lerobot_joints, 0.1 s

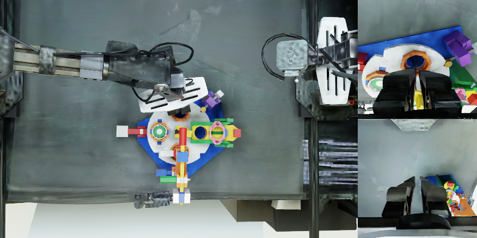R joints 0 -39 32 1 90 2, -6 -294 241, 0 9 -100, -100 1 0, 7. L joints -3 26 -8 -14 60 -102, -78 -43 106, -22 -20 -95, 27 -95 14, 0. Camera -122 0 852, 3 -6 -100, 0 -100 6
{"right_j1.pos": 0.3, "right_j2.pos": -38.6, "right_j3.pos": 31.8, "right_j4.pos": 0.7, "right_j5.pos": 90.2, "right_j6.pos": 1.8, "right_grip.pos": 12, "left_j1.pos": -2.8, "left_j2.pos": 26.3, "left_j3.pos": -8.1, "left_j4.pos": -14.4, "left_j5.pos": 59.5, "left_j6.pos": -102.3, "left_grip.pos": 0}

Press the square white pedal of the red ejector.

{"right_j1.pos": 0.3, "right_j2.pos": -38.6, "right_j3.pos": 31.8, "right_j4.pos": 0.7, "right_j5.pos": 90.2, "right_j6.pos": 1.8, "right_grip.pos": 12, "left_j1.pos": -2.9, "left_j2.pos": 25.3, "left_j3.pos": -7.5, "left_j4.pos": -14.6, "left_j5.pos": 59.5, "left_j6.pos": -102.7, "left_grip.pos": 0}
